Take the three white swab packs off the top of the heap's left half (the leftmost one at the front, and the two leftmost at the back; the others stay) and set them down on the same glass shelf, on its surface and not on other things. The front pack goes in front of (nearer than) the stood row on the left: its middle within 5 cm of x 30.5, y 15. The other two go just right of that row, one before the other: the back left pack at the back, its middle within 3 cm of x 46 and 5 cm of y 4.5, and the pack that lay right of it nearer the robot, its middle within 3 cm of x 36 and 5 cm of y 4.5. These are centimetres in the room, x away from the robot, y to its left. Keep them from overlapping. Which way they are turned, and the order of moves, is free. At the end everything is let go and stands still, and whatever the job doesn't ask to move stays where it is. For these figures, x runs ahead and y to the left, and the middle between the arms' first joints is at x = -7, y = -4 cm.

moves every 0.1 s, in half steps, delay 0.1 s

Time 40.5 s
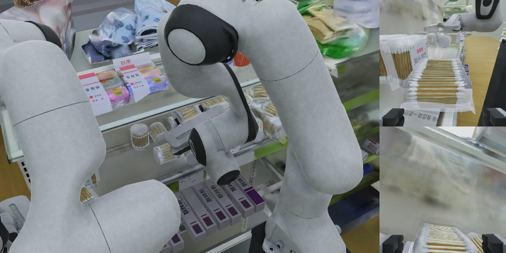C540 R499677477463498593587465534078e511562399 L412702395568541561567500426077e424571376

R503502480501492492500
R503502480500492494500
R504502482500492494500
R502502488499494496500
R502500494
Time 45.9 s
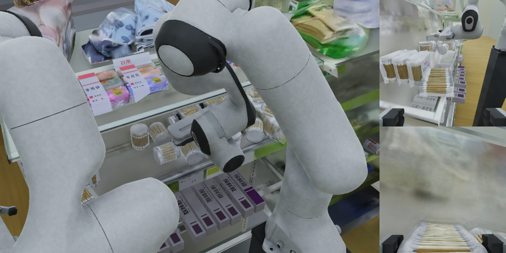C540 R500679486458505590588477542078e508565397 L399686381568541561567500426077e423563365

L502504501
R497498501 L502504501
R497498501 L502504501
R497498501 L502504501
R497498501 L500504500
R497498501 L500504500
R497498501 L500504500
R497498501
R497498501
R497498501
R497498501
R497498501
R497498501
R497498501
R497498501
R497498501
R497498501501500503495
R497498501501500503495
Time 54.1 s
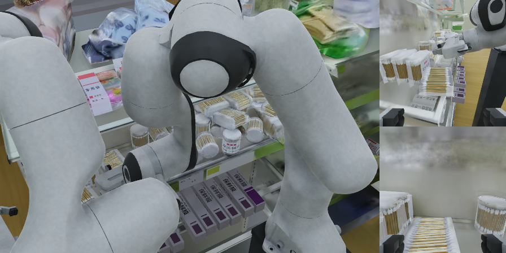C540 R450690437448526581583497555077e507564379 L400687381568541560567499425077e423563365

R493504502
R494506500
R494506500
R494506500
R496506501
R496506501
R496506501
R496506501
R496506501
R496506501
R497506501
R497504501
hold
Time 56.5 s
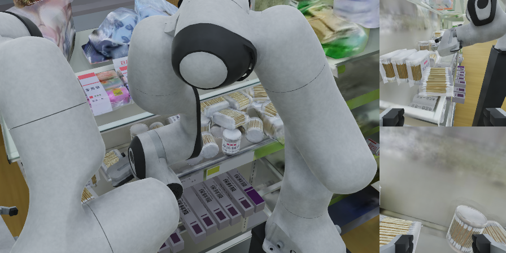C540 R459687450460529587582470548047e510561382 L400687381568541560566499425077e423563365

R594464540509534488493e531472496
R598462540511538493493
R593466532512538496493
R595464530513538498493
R599464532515540499493
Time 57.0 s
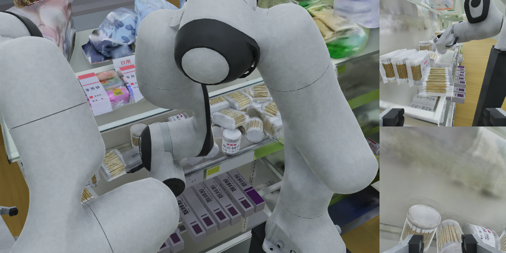C540 R472683459477523594588464531035e512560382 L400687381568541560567499425077e423563365

R590466526515536501493e512490490
R592470529516538502493e502498488
R593472532519540505493
R577482523518534504494
R578490532521534507495
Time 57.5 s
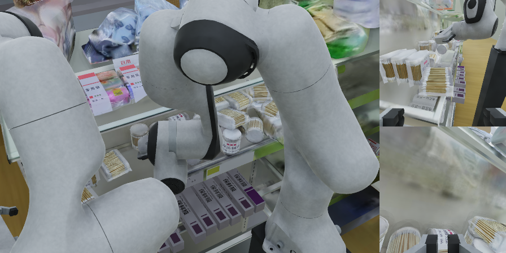C540 R486678466497512599593464507014e511560382 L400687381568541560567499425077e423563365

R581496542526538511493
R566500535520532509500
R559506549521534514496
R551508559520538516495
R540508553516534514500
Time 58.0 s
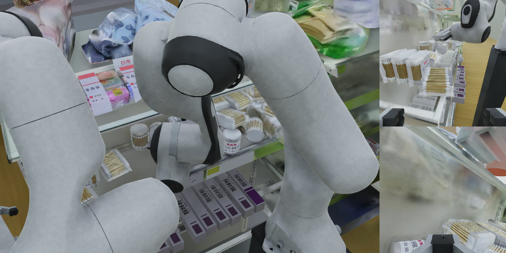C540 R498675474515497599595472484000e506565383 L400687381568541560567499425077e423563365

R533510557511534517500
R526512552507534517500
R523510547504534518500
R521510537501530515500
R513516528496528516500
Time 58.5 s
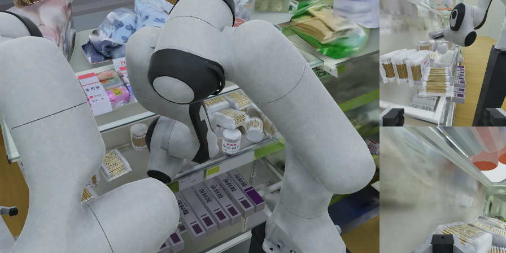C540 R501675484531493595593481468000e502570387 L400687381568541560567499425077e423563365

R510522520493526514500
R505526515491524514500
R504528512490524511500
R502528511488522509500
R502530511487522508500
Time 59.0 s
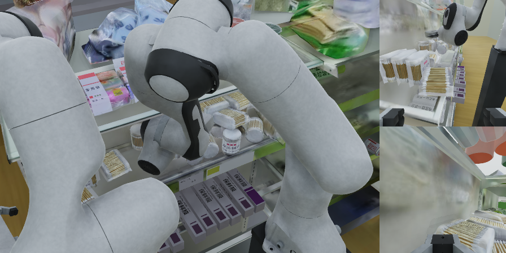C540 R501677487540496591591488459000e501572390 L400687381568541560567499425077e423563365

R503528510487520506500
R505524504490518505500
R506520500490514503500e503500522
R508518496491512501500e504500518
R508516495491510501500
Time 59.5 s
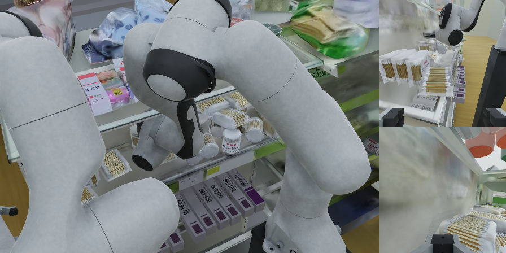C540 R500679489544499590589490456000e500573392 L400687381568541560567499425077e423563365

R510510495493510502500
R508506496494508500500
R503504497496506501500
hold
hold
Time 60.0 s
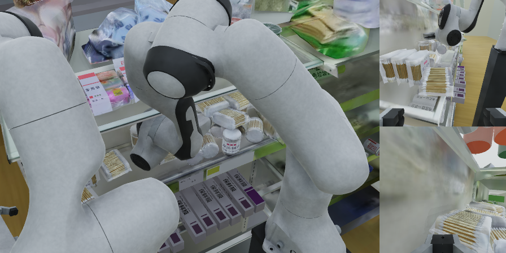C540 R501680489548501588587488452000e500573394 L400687381568541560567499425077e423563365

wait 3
R520498509
R536496517499500502500
R541496521
R543496516
R538494507
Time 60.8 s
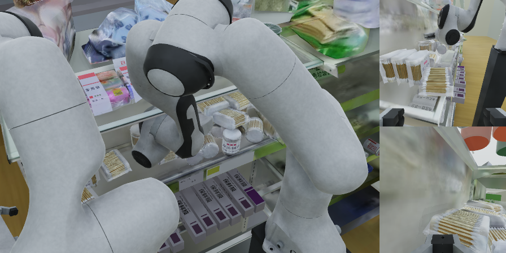C540 R505681491551503586585488449000e501573396 L400687381568541560567499425077e423563365

R528494499503494503500
R522494497503494503500
R518492496503494503500
R520490499503494503500
R520490497503496503500e514482507
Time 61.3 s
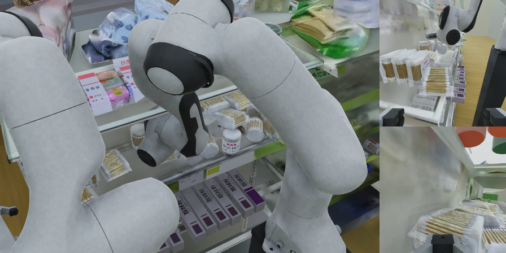C540 R509681491553503585585488448000e501573396 L400687381568541560567499425077e423563365

R522490497e514482507
R522490497503498503500
R521488495
R519488494
R520488492503498503500
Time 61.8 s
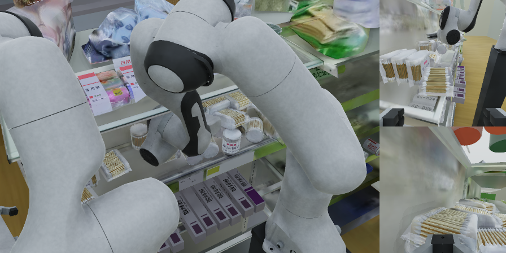C540 R512682491554503584584488447000e501573397 L400687381568541560567499425077e423563365

R515488493
R513488494
R510488495503496503500
R508488495503496503500
R508488495504494501500
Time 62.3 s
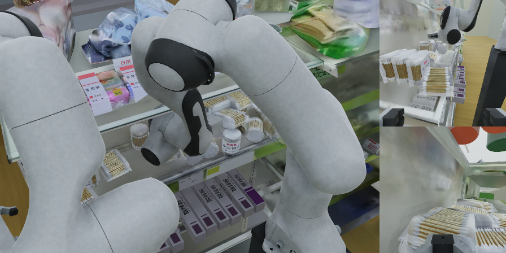C540 R513681490555503584583488446000e502572398 L400687381568541560567499425077e423563365

R505490498
R503492499
hold
hold
R497502503
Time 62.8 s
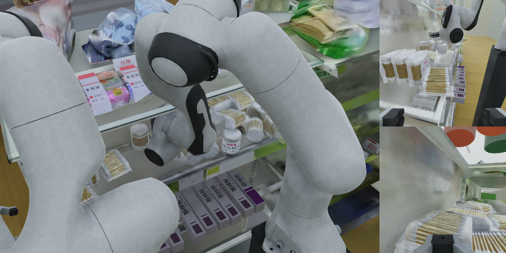C540 R514680490553502585585489448000e503570398 L400687381568541560567499425077e423563365

R497504501
R497504501
R497502501
R499502504
R499502504
R499502504
R499502504
R499502504
R499502504
R499502504
R497502503
R497502503
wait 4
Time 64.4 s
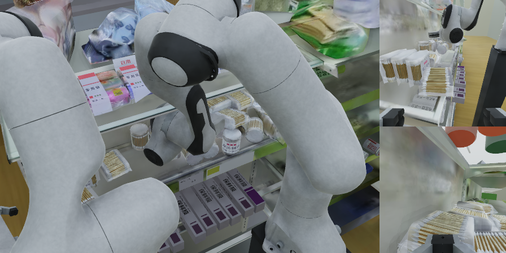C540 R514680490553502585585490448000e503570398 L400687381568541560567499425077e423563365

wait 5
R507500498
R512500496
R517500495
R521500495
R519498494
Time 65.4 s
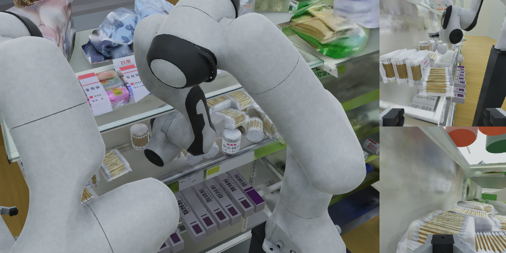C540 R514680490553502585585489448000e503571398 L400687381568541560567499425077e423563365

R517498493
R513498494
R513498494
R511498493
R510498495
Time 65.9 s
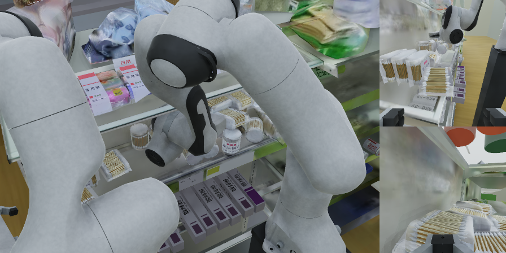C540 R515680490553502585584489447000e503571398 L400687381568541560567499425077e423563365

R506498496
R501498496
R499498497
R497496497
R497496497
R497496497
R497496497
R497498497
hold
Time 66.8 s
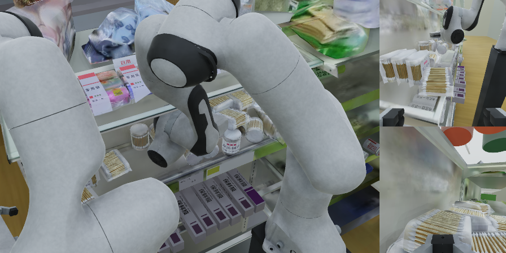C540 R516680490553501585585489448000e503571398 L400687381568541560567499425077e423563365

hold
hold
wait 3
R495498496
R490496488
R481490476501500498540
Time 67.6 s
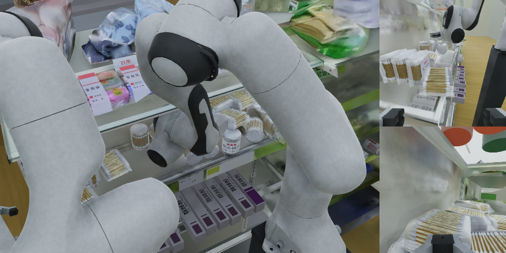C540 R516680489552502585585490448000e504570397 L400687381568541560567499425077e423563365

R477486468499500496540
R480484467500500494540
R487478478502500488540
R493472489504498482532
R500476500507498481516
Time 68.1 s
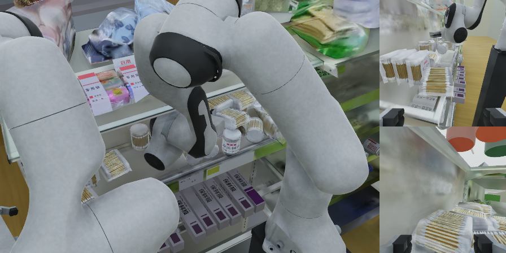C540 R512678486549501587587487452077e504569395 L400687381568541560567499425077e423563365

R501480509507498481500
R503484516507496481500
R503486516506496483500e494508511
R502492513506496483500e490514509
R500498511506496483500
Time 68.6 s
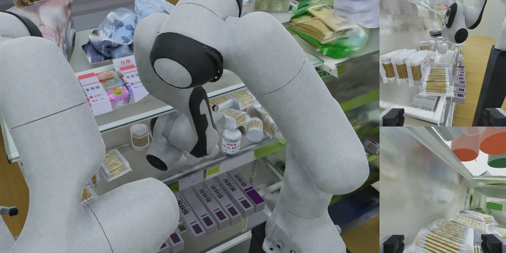C540 R512675487547496588587483453077e504568394 L400687381568541560567499425077e423563365

R499502508505498487500
R499506508504500489500
R500506506503500491500
R500506506503502491500
R500506506503502491500
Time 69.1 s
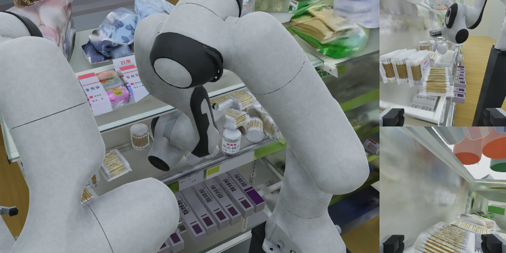C540 R512674488545494589587481455077e504568394 L400687381568541560567499425077e423563365

R500506506503502491500
R500508506503502492500
R497510508
R495508507
R494504506
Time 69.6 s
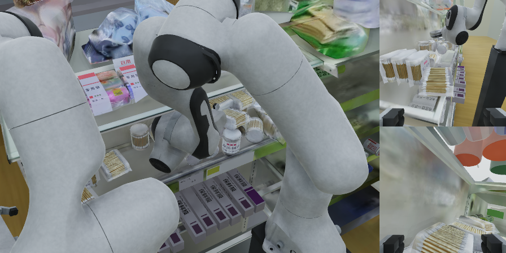C540 R513675488545491589586477454077e503570395 L400687381568541560567499425077e423563365

R497500503
hold
R501496496
R501498496
R501498496
R501498496
R501498496
R501498496
R501498496
R501498496
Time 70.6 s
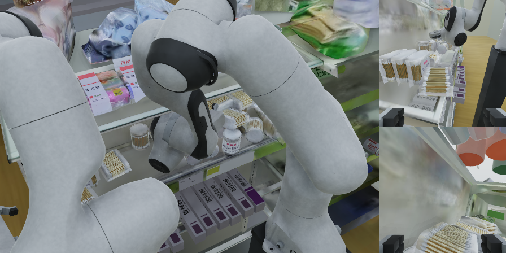C540 R512676489545491589586477454077e502571395 L400687381568541560567499425077e423563365

R501498496
R501498498
R499496497
R499496497
R499496497
Re491506473
Re480518448
Re470532423
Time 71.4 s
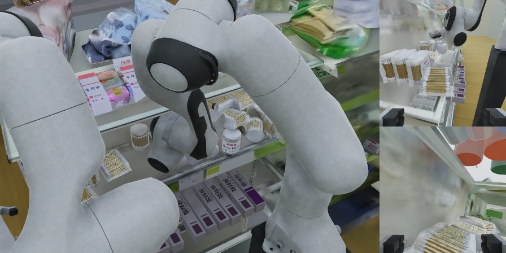C540 R512675488546491588585478453077e502571394 L400687381568541560567499425077e423563365

Re466540424
R504508501503496497500
R505512504505496498500
R508512507
R507508509
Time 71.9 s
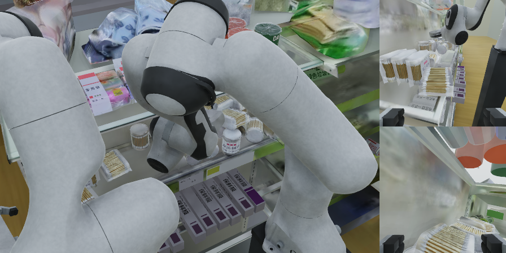C540 R512675487545491589586476454077e499574384 L400687381568541560567499425077e423563365

R501502509
R494498504
R491496501
R492498497
R497498497
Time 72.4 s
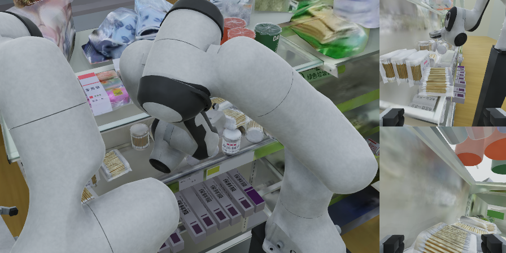C540 R512675489545490589586478454077e497577384 L400687381568541560567499425077e423563365

R499498496
R502498494
R502498494
R502498494
R501498496
R501498496
R501498496
R503498497
R503500497
R503500497
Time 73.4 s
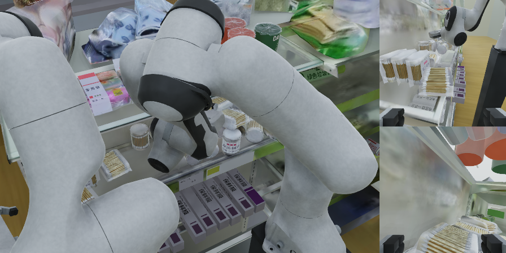C540 R512675489545491589586479454077e498576384 L400687381568541560567499425077e423563365

hold
hold
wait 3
R513498528
R525498549498500499500
R529498555
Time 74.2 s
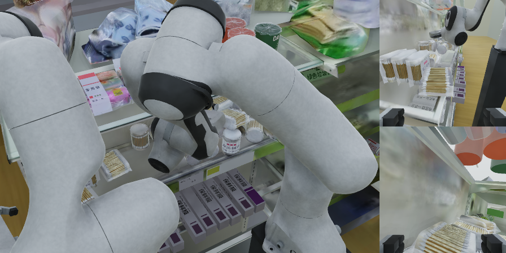C540 R513675489546491588586479453077e498576385 L400687381568541560567499425077e423563365

R530504564496498501500
R526510565495496502500
R516514561495494502500
R506512549497494501500
R501516539497494503500
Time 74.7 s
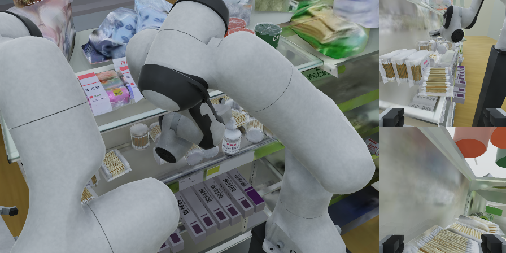C540 R519675496548495588585478452077e498575390 L400687381568541560567499425077e423563365

R497518531497492503500
R499518525497492503500
R503514520497492501500
R505512515500494500500
R507512511500494500500
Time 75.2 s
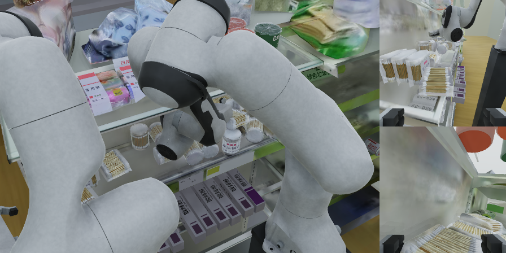C540 R519676497547497588586478453077e499575391 L400687381568541560567499425077e423563365

R506512506
R508512503
R507512498500494500500
R506510496500494500500
R503510497500494500500
R501510498500494500500
R500508500500494500500
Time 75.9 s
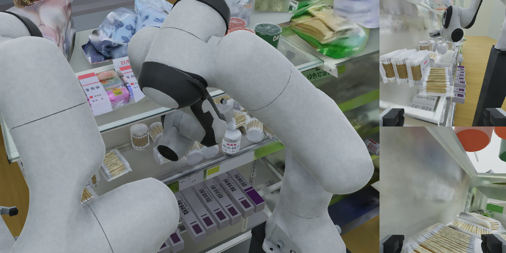C540 R520677497547497588586478453077e499575391 L400687381568541560567499425077e423563365

R502508501
R501508503
R501506503
R501506503
R501506503
R501504504
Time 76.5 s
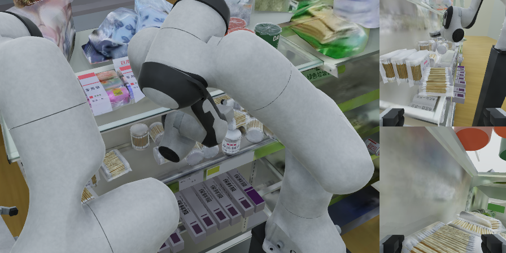C540 R520677496546498589586478455077e499575391 L400687381568541560567499425077e423563365

R501504504
R501502504
R501502504
R501502504
R501502504
hold
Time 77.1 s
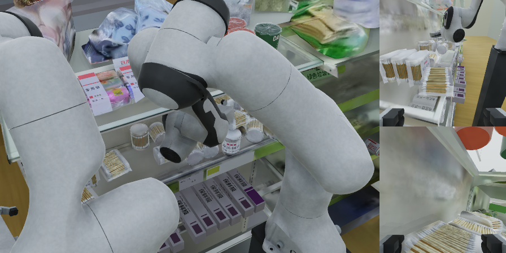C540 R520677496545498589587478455077e498576391 L400687381568541560567499425077e423563365

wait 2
R497500503
R495500502
R496500501
R497500501
hold
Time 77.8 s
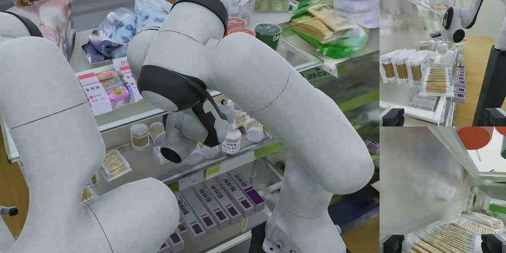C540 R520678497545497589587478456077e498576390 L400687381568541560567499425077e423563365

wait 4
R495494496
R493492491
R487482495505498491500
R481474500508496484500
R485470507509494480500
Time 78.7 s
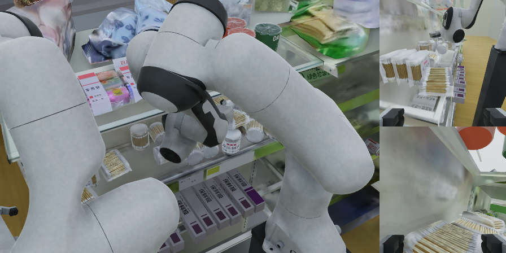C540 R519677497544497590587478456077e498577390 L400687381568541560567499425077e423563365

R489474513507492479500
R496478518506492483500
R499484515505494487500
R502486513504496489500
R502490513503498492500
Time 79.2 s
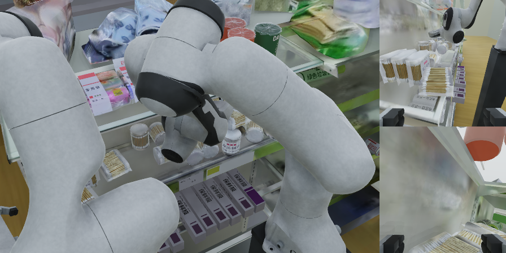C540 R518674499541491591587473458077e497578389 L400687381568541560567499425077e423563365

R502490513503498492500
R502494513500498494500
R502498513498500495500
R501500509
R502500507
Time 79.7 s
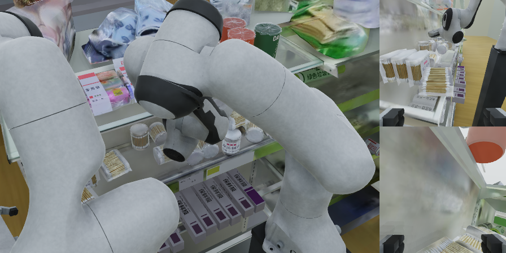C540 R518674501540489591587472459077e496579389 L400687381568541560567499425077e423563365

R502500507
R502500507
R502500507
R502500505
R503500503
hold
